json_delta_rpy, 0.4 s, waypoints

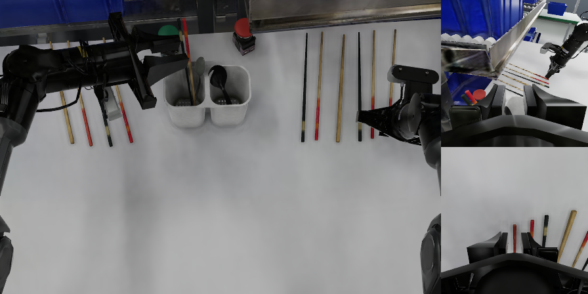R 471 -348 35, 26 -3 -96, 15 99 1, 20. L 510 40 250, 33 -89 -32, -92 -38 9, 21. Camera 108 -30 1019, 31 0 -95, 1 -100 0

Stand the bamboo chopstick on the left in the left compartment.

{"right": {"position": {"x": 0.1, "y": 0.3, "z": 0.1}, "rotation": {"roll": 0.1, "pitch": 0.0, "yaw": -0.1}, "grip": 0.22}, "left": {"position": {"x": -30.1, "y": 76.3, "z": -9.0}, "rotation": {"roll": 14.8, "pitch": -9.7, "yaw": -5.2}, "grip": 0.25}}
